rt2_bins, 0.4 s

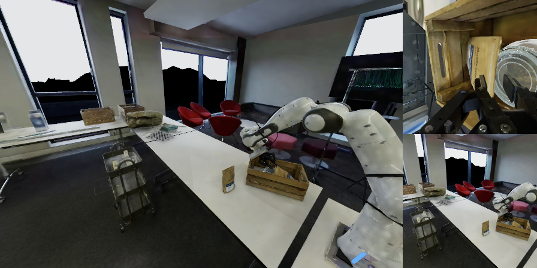R 468 -180 129, -69 -25 -67, 62 26 -74, 31. Camera 140 743 703, 73 -58 -37, -62 -79 1

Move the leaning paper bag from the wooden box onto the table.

0 114 122 128 128 128 129 165
